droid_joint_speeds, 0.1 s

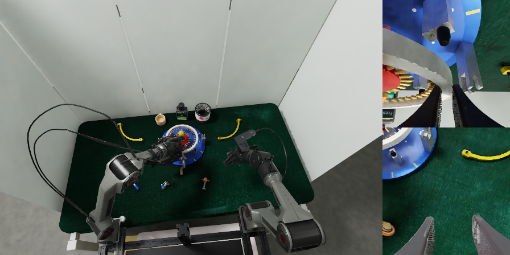R joints 4 60 -32 17 36 -30, 249 -251 184, 52 21 -83, 39 -92 0, 37. L joints -49 123 -82 44 51 88, 384 55 92, 54 21 -81, -28 96 6, 10. Camera -141 -42 1051, 53 -3 -85, -8 -100 -1

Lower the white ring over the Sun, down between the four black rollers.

[0.00, 0.00, 0.00, 0.00, 0.00, 0.00, 0.63, 0.00, 0.00, 0.00, 0.00, 0.00, 0.00, 1.00]
